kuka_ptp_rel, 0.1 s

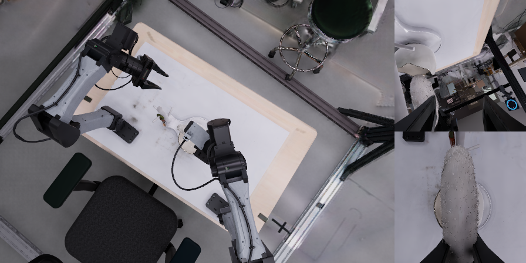R joints 51 82 83 -67 -18 -38, 160 -30 230, 0 49 -87, 100 5 3, 17. L joints 7 69 63 -67 50 -83, 242 211 224, 28 -73 -62, 93 3 38, 50. Camera 115 -56 1008, 8 7 -99, 62 -79 0

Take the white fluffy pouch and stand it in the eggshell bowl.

R: PTP_REL {A1 -0.03, A2 -0.06, A3 -0.36, A4 0.16, A5 -0.31, A6 -0.10}
R: GRIP(11.3)
L: GRIP(50.1)
